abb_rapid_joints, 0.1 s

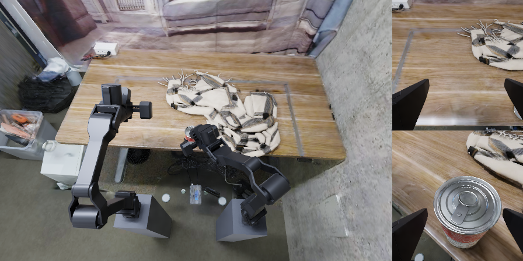R joints 37 91 40 17 0 0, 335 6 87, 65 50 -57, 61 -80 0, 86. L joints -1 70 74 -45 1 -1, 350 243 286, 76 -2 -65, -1 -100 2, 86. Camera -130 -31 942, 50 2 -87, 5 -100 0
T_ROB_R: MoveAbsJ [37.4,91.2,39.6,16.7,0.0,0.2], vmax, fine, tool0;
T_ROB_R: g_MoveTo 85.8;
T_ROB_L: MoveAbsJ [-0.8,70.0,74.1,-45.0,0.6,-0.9], vmax, fine, tool0;
T_ROB_L: g_MoveTo 85.7;

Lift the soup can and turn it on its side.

T_ROB_R: MoveAbsJ [37.4,92.3,39.3,19.1,-0.1,0.3], vmax, fine, tool0;
